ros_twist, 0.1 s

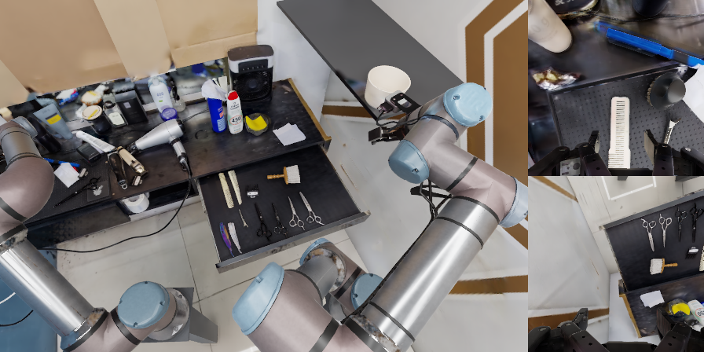R 379 -372 409, 47 1 -88, 0 100 2, 87. L 490 946 43, -3 -2 -100, 9 -100 2, 60. Camera -134 -2 1035, 54 -2 -84, -3 -100 1

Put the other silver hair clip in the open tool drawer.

right_twist: {linear: {x: 0.000, y: 0.000, z: 0.000}, angular: {x: 0.00, y: 0.00, z: 0.00}}
right_gripper: {position: 0.088}
left_twist: {linear: {x: -0.009, y: -0.116, z: 0.014}, angular: {x: 0.00, y: 0.00, z: -0.40}}
left_gripper: {position: 0.060}
